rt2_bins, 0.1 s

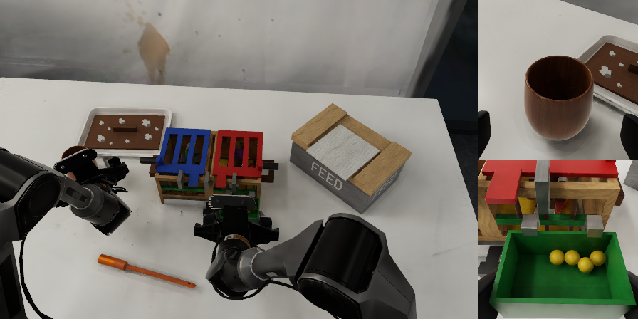R 309 -31 71, 83 1 -55, 1 -100 1, 84. L 388 327 82, 71 57 -42, 63 -78 0, 99. Camera -152 -69 821, 63 5 -77, 8 -100 0

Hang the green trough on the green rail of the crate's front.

0 130 128 128 129 129 128 144 128 128 128 128 128 128 1
